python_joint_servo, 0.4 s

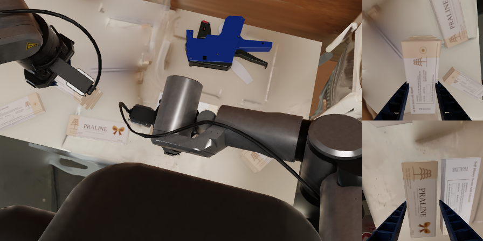R joints -67 -19 88 -85 125 -71 91, 278 20 25, 5 0 -100, 100 -2 5, 59. L joints -59 75 -78 -103 -102 -61 -26, 331 321 107, 0 0 -100, -95 32 0, 44. Camera 142 -15 915, 18 5 -98, 25 -97 0
right.servo_j([-1.176, -0.325, 1.537, -1.481, 2.173, -1.242, 1.589])
right.gripper.move(0.059)
left.servo_j([-1.037, 1.314, -1.355, -1.798, -1.775, -1.058, -0.459])
left.gripper.move(0.044)

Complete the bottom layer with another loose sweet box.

right.servo_j([-1.204, -0.307, 1.696, -1.671, 2.466, -1.305, 1.917])
left.servo_j([-1.069, 1.331, -1.353, -1.864, -1.769, -1.092, -0.397])
left.gripper.move(0.000)
